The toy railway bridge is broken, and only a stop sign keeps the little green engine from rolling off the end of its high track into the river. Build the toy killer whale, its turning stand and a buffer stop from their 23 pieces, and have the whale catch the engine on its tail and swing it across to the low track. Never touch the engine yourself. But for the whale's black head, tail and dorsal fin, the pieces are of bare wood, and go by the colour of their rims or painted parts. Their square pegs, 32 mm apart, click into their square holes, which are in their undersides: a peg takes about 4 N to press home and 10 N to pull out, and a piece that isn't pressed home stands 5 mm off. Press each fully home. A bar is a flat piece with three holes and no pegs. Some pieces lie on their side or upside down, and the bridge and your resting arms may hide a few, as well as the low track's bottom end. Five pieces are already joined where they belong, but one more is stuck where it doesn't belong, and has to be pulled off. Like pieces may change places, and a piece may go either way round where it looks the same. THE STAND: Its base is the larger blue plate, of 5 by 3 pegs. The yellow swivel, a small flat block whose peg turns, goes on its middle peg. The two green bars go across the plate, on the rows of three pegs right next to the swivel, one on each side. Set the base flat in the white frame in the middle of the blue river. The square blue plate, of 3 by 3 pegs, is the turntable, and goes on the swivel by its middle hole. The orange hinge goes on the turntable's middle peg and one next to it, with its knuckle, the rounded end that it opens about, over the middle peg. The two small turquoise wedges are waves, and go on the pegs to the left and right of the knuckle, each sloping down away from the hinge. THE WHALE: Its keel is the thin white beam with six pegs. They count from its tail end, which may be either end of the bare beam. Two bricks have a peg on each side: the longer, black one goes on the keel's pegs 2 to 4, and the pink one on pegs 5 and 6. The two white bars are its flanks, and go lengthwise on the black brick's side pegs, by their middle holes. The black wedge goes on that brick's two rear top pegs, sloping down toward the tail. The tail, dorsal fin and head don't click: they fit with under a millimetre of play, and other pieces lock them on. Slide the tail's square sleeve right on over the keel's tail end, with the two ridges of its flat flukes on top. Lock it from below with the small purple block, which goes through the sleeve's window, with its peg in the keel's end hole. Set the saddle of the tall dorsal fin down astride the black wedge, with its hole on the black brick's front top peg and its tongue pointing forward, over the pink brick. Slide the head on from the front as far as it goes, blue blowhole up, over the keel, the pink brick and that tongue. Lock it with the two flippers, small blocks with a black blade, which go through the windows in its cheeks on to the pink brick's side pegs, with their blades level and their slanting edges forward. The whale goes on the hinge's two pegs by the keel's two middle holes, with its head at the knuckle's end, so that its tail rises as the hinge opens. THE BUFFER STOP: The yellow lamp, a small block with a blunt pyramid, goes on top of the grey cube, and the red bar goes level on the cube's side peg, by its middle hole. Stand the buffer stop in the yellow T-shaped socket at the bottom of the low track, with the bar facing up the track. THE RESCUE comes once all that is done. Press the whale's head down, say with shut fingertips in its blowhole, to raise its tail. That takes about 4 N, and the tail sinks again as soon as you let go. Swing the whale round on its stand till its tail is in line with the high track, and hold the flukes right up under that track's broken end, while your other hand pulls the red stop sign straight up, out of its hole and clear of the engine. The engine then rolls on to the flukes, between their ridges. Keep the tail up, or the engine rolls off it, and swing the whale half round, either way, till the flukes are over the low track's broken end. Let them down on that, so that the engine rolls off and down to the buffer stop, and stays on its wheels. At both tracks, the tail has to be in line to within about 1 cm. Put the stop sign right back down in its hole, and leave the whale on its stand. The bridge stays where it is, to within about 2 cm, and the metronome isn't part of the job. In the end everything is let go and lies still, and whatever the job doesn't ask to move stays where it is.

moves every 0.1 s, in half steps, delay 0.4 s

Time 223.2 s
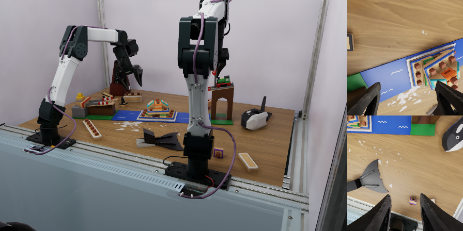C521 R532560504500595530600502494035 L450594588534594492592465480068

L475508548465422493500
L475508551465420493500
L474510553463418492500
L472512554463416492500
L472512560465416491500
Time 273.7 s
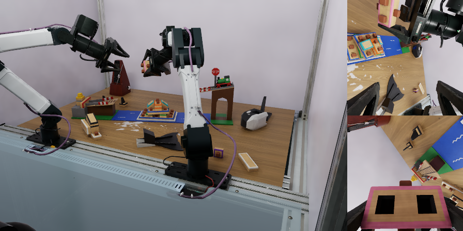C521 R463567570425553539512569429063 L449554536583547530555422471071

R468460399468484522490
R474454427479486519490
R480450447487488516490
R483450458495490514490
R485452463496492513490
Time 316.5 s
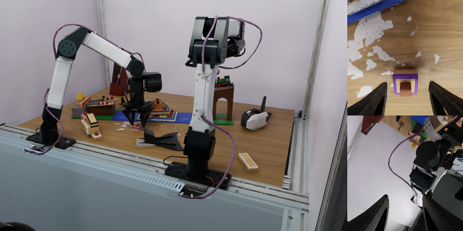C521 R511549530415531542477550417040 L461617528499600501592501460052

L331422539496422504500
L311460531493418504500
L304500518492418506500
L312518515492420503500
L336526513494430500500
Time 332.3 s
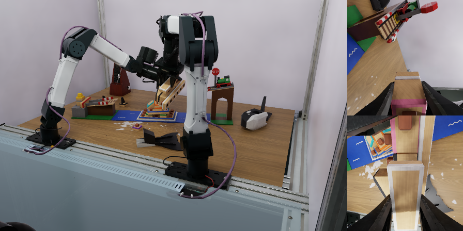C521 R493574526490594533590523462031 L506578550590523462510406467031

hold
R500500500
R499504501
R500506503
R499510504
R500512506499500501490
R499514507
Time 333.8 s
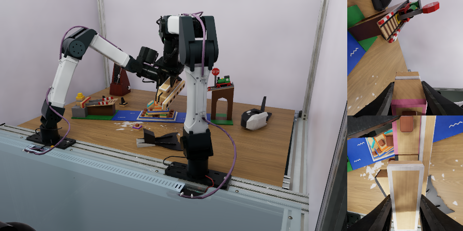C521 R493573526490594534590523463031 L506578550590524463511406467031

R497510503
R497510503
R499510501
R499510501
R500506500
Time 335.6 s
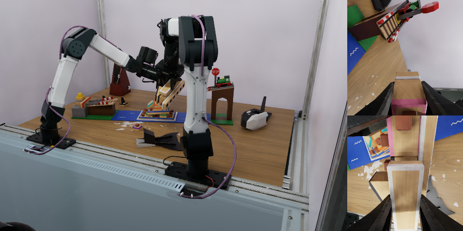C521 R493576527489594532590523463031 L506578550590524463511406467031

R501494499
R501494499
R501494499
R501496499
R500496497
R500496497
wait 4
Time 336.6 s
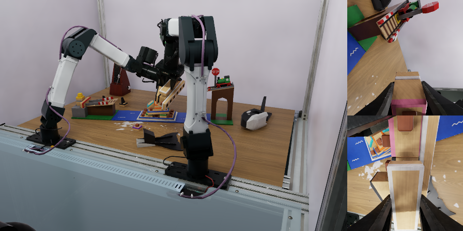C521 R493576527488594533590524464031 L506578550590524463511406467031

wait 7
R500504503499500499490
R500508503
R499514504494500497490
R500518506494500497490
R500516506494500497490
R501516504494502497490
R500516506494500497490
R501514504
R501514504
R501514504
R501512504
R501508504
R501504501 L501496499
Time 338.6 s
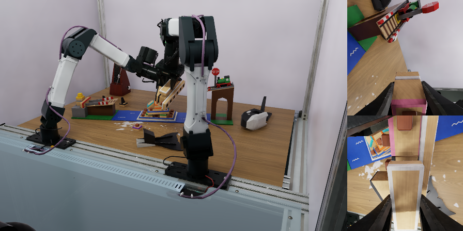C521 R493576527488594533590524464031 L506578550590524463511406467031

L501496499
R501494499 L501496499
R501496499 L500496500
R501496499 L500496500
R503496500 L501496499
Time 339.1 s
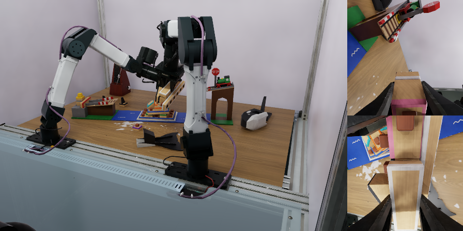C521 R492578528489595531590523463031 L506579550590524463511407466031

R503496500 L501496499
L501496499
L500496500
hold
R499512499 L501480493499504496490
R499526499500498500490 L503464483496506493490
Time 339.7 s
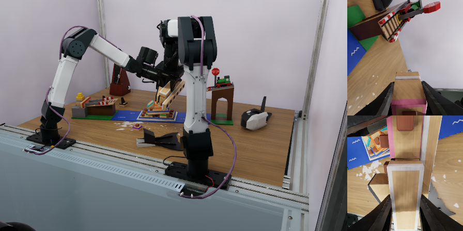C521 R492578528489595530590522463031 L506579550590524463512406467031

R499532499496498499490 L503450477496510490490
R500538497493500496490 L501438473496512487490
R500538492497500497490 L501434473494512486490
R500540489501500499490 L500432472494514486490
R500540489504502493490 L500432472496514487490
R498536487503504489490 L500434472496514487490
R500536486504504490490 L500434475493512487490
R501536484507502493490 L498434476491510489490
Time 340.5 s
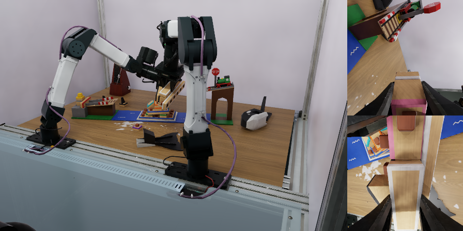C521 R492579528489594531590523464031 L506578550590524463512406468031

R503534489499500496490 L498436479490510490490
R500530494487498499490 L497436480486508492490
R499510504486498503490 L496474501489500500490
R499494510487496507490 L495510517493492507490
R496496504490494507490 L495516514496494507490
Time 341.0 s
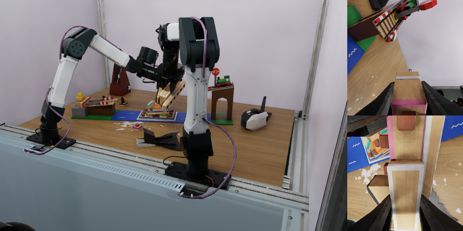C521 R492580527491593537590523464031 L506578549590523462509407464031

R496502499493496507490 L496522510496496507490
R496506499496498504490 L496524507500496506490
R496508499 L497524506500496506490
R496508499 L499524504500498506490
R496508499 L499524504500498506490
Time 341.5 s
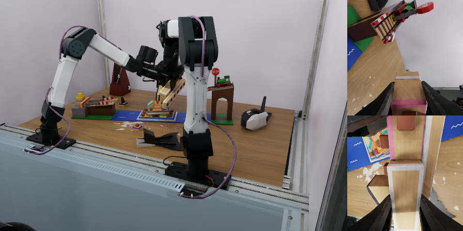C521 R493578528490594534591522464031 L506576550590522462509406467031

R496508499 L497524506500498506490
R496508499 L497524503500498506490
R496508499 L499524501
R496508499 L499522501
R497508500 L500520503
R499506499 L499520504
R499506499 L500518503
R500506500 L500518503
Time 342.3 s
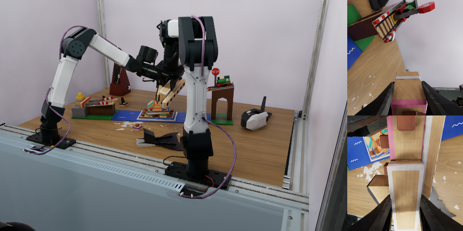C521 R492578527489594533590523464031 L506577550590522462510406468031

R500504500 L500516503
R500504500 L500516503
L500514503
L500514503
L500512503
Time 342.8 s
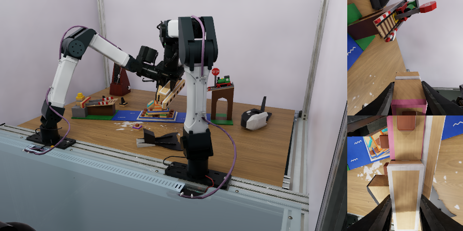C521 R492578527489594533590523464031 L506577550590523462511406468031

L501510501
L503510503
L503508503
L501508504
L501508504
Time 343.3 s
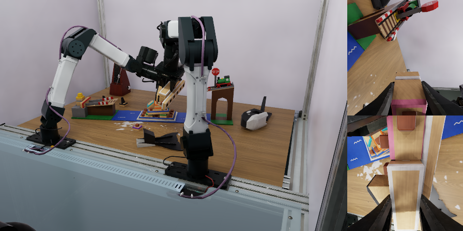C521 R492578527488594532590523464031 L506578550590523462511406469031

L501508504
L503508503
L503508503
L501506501
L500504503
L500504503
L500504503
L501504501
L501504501
L501504501
L500504503
L501504501
L500504503
hold
L500502500
L501500499
R500498500500500500514
R500498500500500500508
R499498499500500500506
L499496499
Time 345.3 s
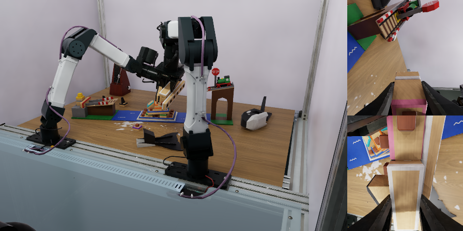C521 R492579528489594532590523464031 L506578550590523462511406468031

L496490496
L497488494
L497490494
R503484494 L497490494
R504470490 L497490494
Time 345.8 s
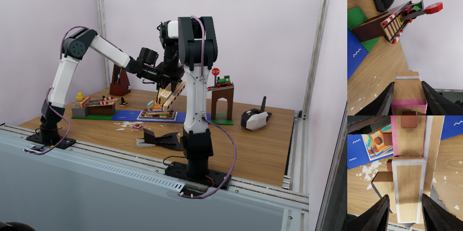C521 R492579527489594532591523465038 L506580551590525464512407466031

R504456487 L497490494
R504444487 L497490494
R505440477504496501500 L492498511
R507442465504492501500 L483506528
R502470452510472504523 L471502558500494497490
R496498443517452505523 L459496588503484497490
R491530444524430507515 L449482610503474497490
R485550455527414507500 L442468614504468499490
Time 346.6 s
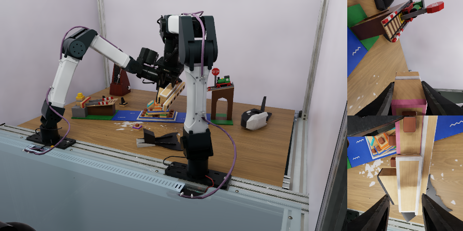C521 R493573526489594531591522465038 L506580550590525463513406468031

R477548475535404509500 L446456601504470499490
R472544486540396511500 L449446590506472497490
R469540489544392512500 L459438577507478496490
R467534488545390514500 L465432570508482494490
R467534485547388515500 L478440551510486496490
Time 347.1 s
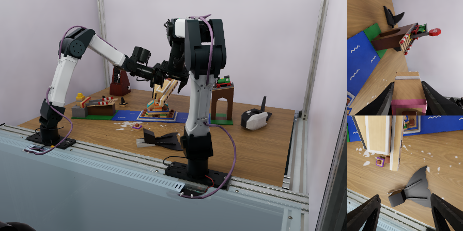C521 R495576513477592532596526494061 L497580566593524473516405472031

R467534479545388516500 L488448533510492496490
R467538474545388516500 L495458517508494497490
R467544471543388516500 L499462510508496497490
R467552465540388516500 L497460511510496496490
R467554459537388517500 L499458513511496494490
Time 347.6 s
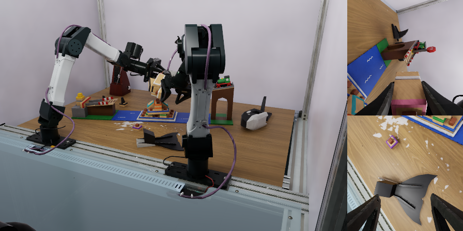C521 R493586508455585527582527551061 L490576578595524483520405475031

R468554452533394518500 L500460511513496493490
R468554447530402518500 L499468510511496494490
R467552448524414518500 L497484509506496497490
R465550450521424518500 L500498508
R458546457513444515500 L500506508
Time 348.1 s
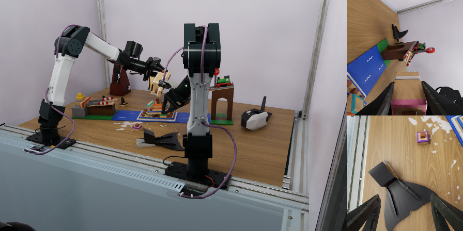C521 R491595504439579510534514593061 L490574579595525483520405475031

R450546460507460515500 L500506506
R459530471503478514500 L501506504
R472516483500490514500 L501506501
R481506490497496511500 L503506500
R484502490494498511500 L503506500
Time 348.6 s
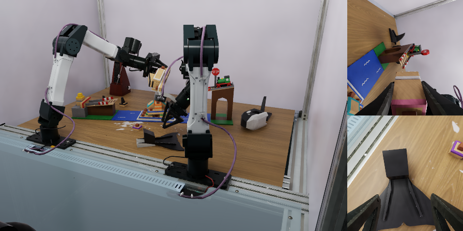C521 R487605498436576492488501599061 L490570580596523486519406473031

R484502487492498511500 L503508500
R484502485492498511500 L500508500
R486502486493498510500 L501508499
R490502487494500506500 L501510499
R493500493 L501510499
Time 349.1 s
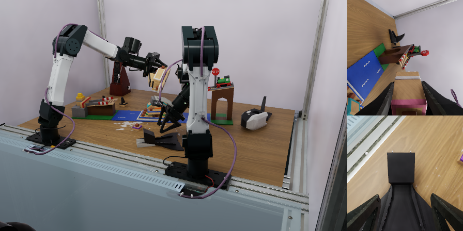C521 R485607497436576490481497598061 L490570580596523486518406472031

L501508499
L500508500
L500508500
L500508500
R490510499500500500500 L500508500
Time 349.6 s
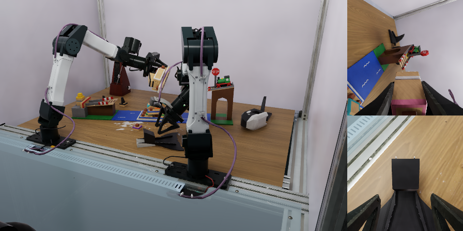C521 R483608495433573487480499598061 L490570580596523486518406472031

R477520495 L500508500
R467532493 L500508500
R466532498 L501508499
R472526506500504503500 L500506500
R478522512501506501500
R480518512501506501500
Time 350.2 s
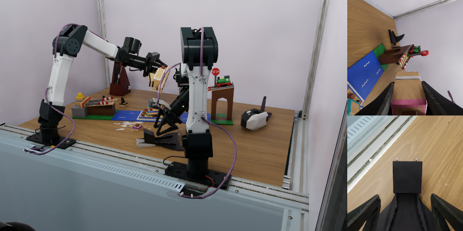C521 R481610494433573486479499598061 L490570580596523486518406472031

R483516509
R485514507
R489510509
R489510509
R487512507
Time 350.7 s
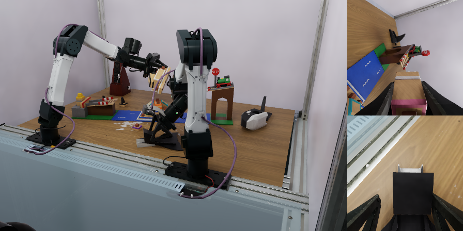C521 R476614492432572485479501598061 L490571580596523486519406472031

R487512504
R490510504
R496504507
R497500509
R500500506
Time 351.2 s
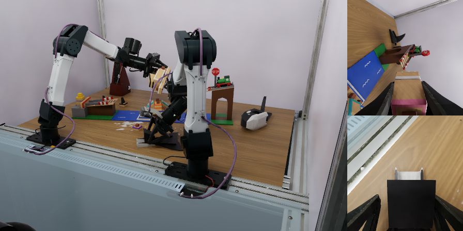C521 R474617492432572485479500598061 L490571580596523486519406472031

R500500506
R499500504
hold
hold
hold
